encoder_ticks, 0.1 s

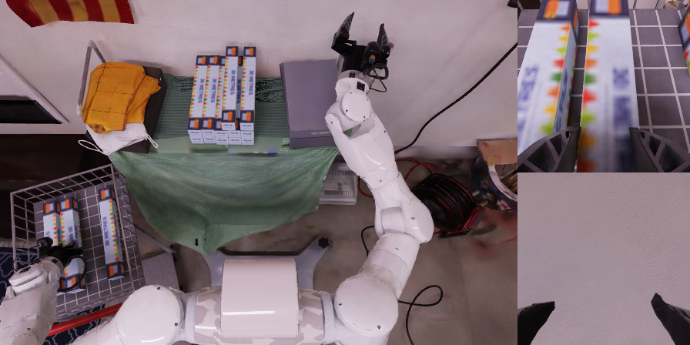R joints -30 -53 50 -89 66 9 -49, 690 -270 379, 95 -25 16, -20 -94 -29, 88. L joints -1 32 38 -91 -78 14 -11, 209 634 -84, 59 18 -79, 29 -96 0, 37. Camera 18 1 1024, 38 0 -93, 0 -100 0
1702,1443,2619,1036,2802,2146,1491,88,2031,2417,2475,1014,1162,2212,1922,37

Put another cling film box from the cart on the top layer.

1702,1443,2619,1036,2802,2146,1491,88,2096,2487,2321,938,1166,2304,1896,0
